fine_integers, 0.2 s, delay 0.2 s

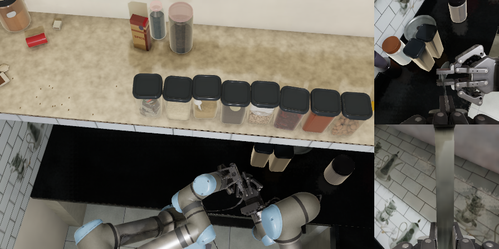R 375 170 468, 76 60 23, 41 -73 56, 20. L 313 214 570, 49 -34 -80, -78 -58 -23, 2. Camera -325 240 2228, 45 12 -89, 27 -96 0
37516,17038,46760,-15456,-11451,-24230,1985,31293,21378,57025,25594,-14052,9622,201

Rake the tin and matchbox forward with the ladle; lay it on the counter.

37601,17039,46764,-15472,-11454,-24229,4968,31297,21334,57139,25595,-14051,9620,4
